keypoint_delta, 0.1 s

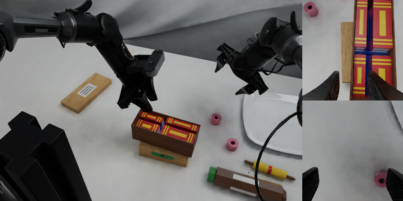R 224 481 554, -19 90 39, 64 42 -65, 80. L -3 476 458, 48 86 -16, -33 1 -94, 33. Camera 616, 0 72 70, 100 0 0

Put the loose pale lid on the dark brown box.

R510499475478510474526497514 L468492523521500510498498553
